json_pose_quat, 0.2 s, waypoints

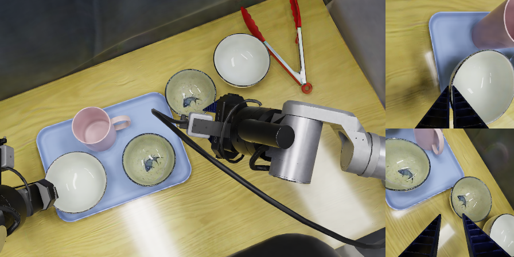R 395 -126 99, 51 38 -78, 82 -48 31, 38. L 387 224 74, 30 -30 -91, -17 -95 26, 7. Camera 167 -5 1014, 23 -10 -97, -38 -93 0
{"right": {"position": [0.395, -0.126, 0.099], "rotation": [0.023, -0.792, -0.511, -0.334], "gripper": 0.038}, "left": {"position": [0.387, 0.224, 0.074], "rotation": [0.144, 0.974, -0.064, 0.161], "gripper": 0.007}}

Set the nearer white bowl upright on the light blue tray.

{"right": {"gripper": 0.039}, "left": {"position": [0.386, 0.225, 0.066], "rotation": [0.143, 0.975, -0.064, 0.159], "gripper": 0.000}}
